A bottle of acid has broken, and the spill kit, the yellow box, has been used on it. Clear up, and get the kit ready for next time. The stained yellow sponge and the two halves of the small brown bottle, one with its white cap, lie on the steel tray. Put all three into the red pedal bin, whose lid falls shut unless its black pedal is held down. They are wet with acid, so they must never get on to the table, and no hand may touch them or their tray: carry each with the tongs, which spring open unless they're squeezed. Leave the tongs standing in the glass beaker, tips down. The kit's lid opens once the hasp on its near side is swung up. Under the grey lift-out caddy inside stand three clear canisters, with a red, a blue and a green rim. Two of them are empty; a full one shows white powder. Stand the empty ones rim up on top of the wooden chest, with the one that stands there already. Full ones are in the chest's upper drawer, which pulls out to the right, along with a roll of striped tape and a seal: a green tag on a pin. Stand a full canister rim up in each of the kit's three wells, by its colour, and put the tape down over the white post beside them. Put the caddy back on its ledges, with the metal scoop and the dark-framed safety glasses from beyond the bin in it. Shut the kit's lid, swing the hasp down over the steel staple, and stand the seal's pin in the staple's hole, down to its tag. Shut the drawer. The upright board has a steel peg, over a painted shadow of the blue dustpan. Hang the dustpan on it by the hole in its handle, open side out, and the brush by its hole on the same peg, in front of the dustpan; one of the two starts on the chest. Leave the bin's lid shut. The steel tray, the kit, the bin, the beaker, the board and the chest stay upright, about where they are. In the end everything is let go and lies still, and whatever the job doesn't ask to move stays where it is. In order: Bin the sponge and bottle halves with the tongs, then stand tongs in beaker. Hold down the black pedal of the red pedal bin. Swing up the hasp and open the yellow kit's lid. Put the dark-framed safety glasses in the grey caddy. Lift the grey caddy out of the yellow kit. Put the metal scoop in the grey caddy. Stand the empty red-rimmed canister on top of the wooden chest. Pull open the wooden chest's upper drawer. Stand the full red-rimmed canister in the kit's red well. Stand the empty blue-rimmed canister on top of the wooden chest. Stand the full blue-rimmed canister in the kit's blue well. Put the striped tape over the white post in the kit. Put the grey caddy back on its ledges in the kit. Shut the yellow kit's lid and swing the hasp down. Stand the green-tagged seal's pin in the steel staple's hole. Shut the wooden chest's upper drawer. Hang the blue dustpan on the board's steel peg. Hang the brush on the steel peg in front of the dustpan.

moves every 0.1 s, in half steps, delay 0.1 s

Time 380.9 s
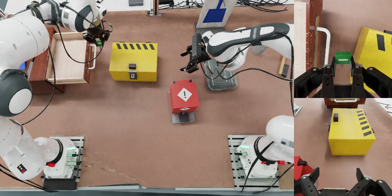C571 R535720376430571505508501600089e647605311 L428709400489599506598510517030e394599293

L541482435532502506490
L546482423535506503490
L549482419538508501490
L537482427533508499490
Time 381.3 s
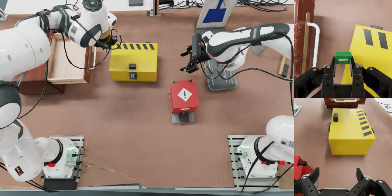C571 R535720376430571505508501600089e647605311 L437709395485596525598511517030e392596286

L542482414534510496490
L543482411538512494490
L530482422530510494490
L535484410532512493490
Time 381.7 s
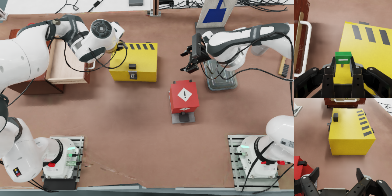C571 R535720376430571505508501600089e647605311 L444709389485590540598509515030e389593281

L538480407537514493490
L529480420530512494490
L537482410532514493490
L540478410537516493490
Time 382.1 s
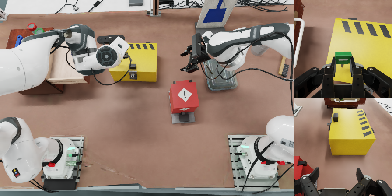C571 R535720376430571505508501600089e647605311 L452709380489581557599507510030e386591276

L529480425529512492490
L536480417532514493490
L536476417539516494490
L522474433533510494490
